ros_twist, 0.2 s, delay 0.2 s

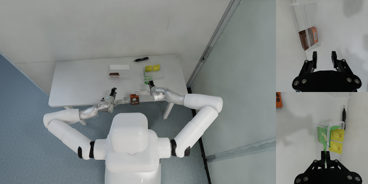R 528 -128 134, 75 18 -64, 62 13 77, 2. L 470 147 127, 78 -13 -61, -60 9 -79, 31. Camera -126 -22 1251, 46 -1 -89, -2 -100 0

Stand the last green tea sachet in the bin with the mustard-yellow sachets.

right_twist: {linear: {x: 0.054, y: -0.043, z: 0.013}, angular: {x: -0.06, y: 0.22, z: -0.04}}
right_gripper: {position: 0.000}
left_twist: {linear: {x: -0.047, y: -0.057, z: -0.032}, angular: {x: -0.03, y: -0.08, z: -0.10}}
left_gripper: {position: 0.031}
